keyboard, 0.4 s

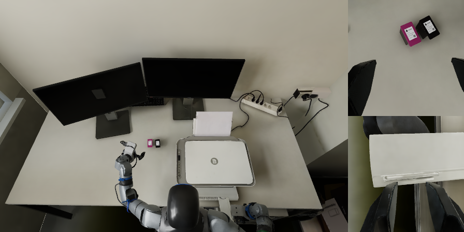R 306 1132 147, -47 88 -1, 5 3 100, 31. L -221 1041 477, 34 61 72, 91 -3 -41, 82. Camera 1188, -1 82 57, 100 1 0

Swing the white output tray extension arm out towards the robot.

R> d17 r25 s1 l2 z50
